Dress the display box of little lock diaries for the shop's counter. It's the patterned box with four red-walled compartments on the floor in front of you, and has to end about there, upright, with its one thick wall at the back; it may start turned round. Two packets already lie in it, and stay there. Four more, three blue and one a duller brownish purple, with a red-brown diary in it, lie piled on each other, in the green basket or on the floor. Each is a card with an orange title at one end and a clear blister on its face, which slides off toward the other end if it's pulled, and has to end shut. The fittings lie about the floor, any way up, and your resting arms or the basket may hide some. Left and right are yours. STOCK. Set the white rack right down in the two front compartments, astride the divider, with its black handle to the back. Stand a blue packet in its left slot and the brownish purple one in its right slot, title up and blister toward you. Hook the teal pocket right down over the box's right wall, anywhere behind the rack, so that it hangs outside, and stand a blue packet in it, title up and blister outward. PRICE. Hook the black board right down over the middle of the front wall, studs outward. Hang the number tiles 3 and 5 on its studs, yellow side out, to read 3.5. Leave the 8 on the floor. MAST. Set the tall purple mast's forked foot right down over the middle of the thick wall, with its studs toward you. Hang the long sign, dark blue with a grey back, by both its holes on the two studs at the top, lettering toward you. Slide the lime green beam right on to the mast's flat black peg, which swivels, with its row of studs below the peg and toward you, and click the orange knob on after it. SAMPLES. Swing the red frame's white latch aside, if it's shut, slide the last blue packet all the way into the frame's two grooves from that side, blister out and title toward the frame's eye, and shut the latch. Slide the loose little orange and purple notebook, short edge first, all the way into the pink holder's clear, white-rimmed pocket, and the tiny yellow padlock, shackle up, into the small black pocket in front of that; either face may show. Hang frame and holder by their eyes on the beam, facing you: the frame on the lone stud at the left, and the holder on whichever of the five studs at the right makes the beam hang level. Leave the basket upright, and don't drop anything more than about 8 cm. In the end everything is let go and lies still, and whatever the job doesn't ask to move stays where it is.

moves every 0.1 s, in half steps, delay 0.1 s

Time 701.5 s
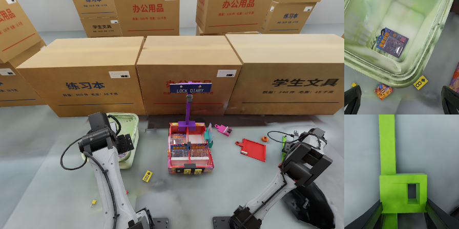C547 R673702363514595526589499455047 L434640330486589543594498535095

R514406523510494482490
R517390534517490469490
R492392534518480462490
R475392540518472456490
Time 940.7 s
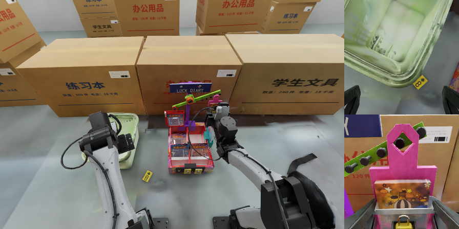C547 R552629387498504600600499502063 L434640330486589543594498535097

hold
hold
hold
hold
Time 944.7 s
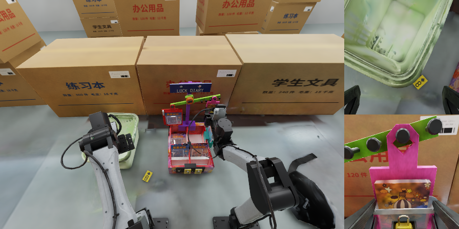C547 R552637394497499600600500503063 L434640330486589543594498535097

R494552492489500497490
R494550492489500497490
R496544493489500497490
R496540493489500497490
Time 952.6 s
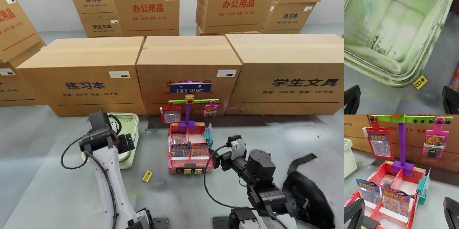C547 R549635335461535585591501541097 L434640330486589543594498535097

R503482503
R500488503
hold
R500504503
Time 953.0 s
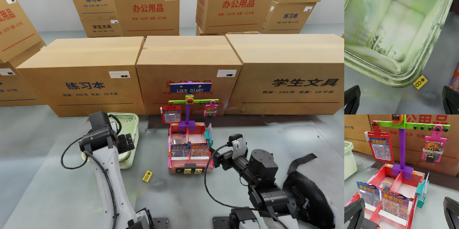C547 R549632335461533586591499541097 L434640330486589543594498535097

R500504503
hold
hold
hold
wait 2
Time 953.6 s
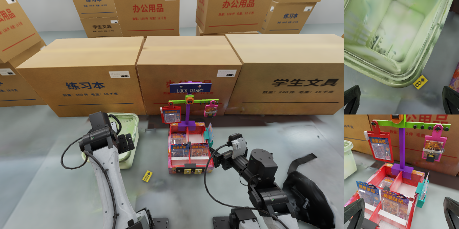C547 R549632335461533586591499541097 L434640330486589543594498535097

hold
hold
hold
hold
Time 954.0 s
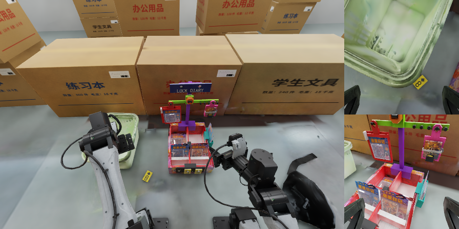C547 R549633335462533586591499541097 L434640330486589543594498535097

hold
hold
hold
hold
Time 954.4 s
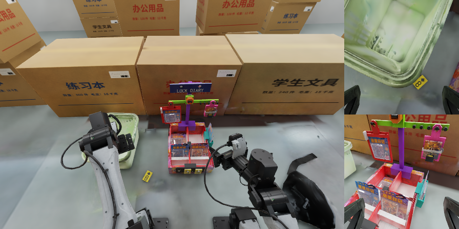C547 R549633335462533586591499541097 L434640330486589543594498535097

done
